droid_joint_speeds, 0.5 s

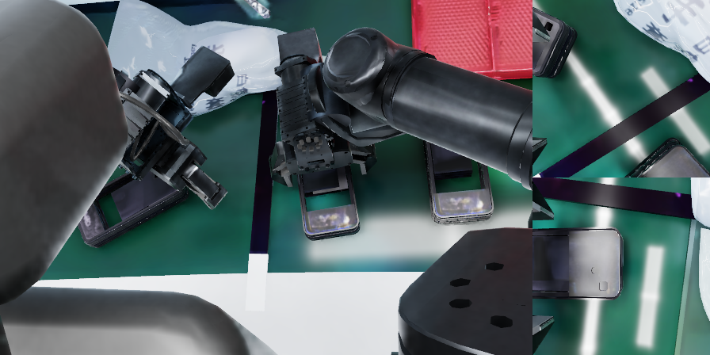R joints -42 -25 74 -79 -121 45 -68, 347 -64 30, 1 0 -100, 18 -98 0, 94. L joints -58 35 -93 -90 118 56 51, 323 118 54, -1 0 -100, -56 -83 1, 93. Camera 4 -192 879, 36 23 -91, 8 -97 -21

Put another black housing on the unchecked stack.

[0.00, 0.02, 0.01, 0.02, 0.02, 0.00, 0.01, 0.15, 0.00, 0.00, 0.00, 0.00, 0.00, 0.00, 0.00, 0.12]
